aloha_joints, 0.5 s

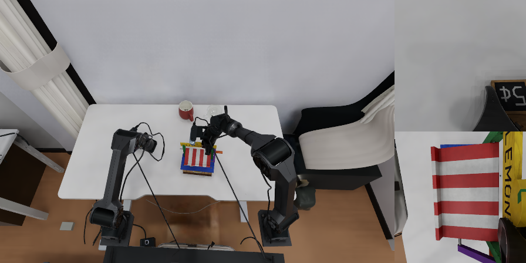R joints 32 114 -78 13 48 -59, 329 -40 213, 6 25 -97, 100 -9 4, 6. L joints -10 154 -78 -79 -48 22, 464 368 13, 48 62 -61, 79 -61 0, 33. Camera -135 -16 1090, 52 1 -85, 1 -100 -1
[-0.173, 2.680, -1.355, -1.385, -0.839, 0.391, 0.33, 0.564, 1.983, -1.364, 0.229, 0.830, -1.026, 0.06]

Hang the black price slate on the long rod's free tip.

[-0.173, 2.680, -1.355, -1.385, -0.839, 0.391, 0.00, 0.561, 1.994, -1.357, 0.247, 0.813, -1.036, 0.03]
